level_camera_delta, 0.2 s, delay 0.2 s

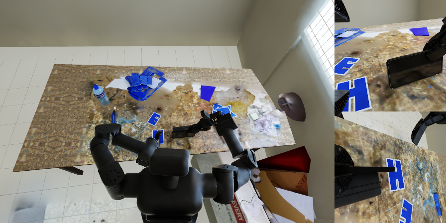R 146 1241 489, -81 56 -19, -9 20 97, 12. L -60 1170 425, 30 50 81, -17 86 -47, 105. Camera 1311, -1 88 47, 100 1 0

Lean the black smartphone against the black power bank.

R502502500500501499488 L500500500500500500500
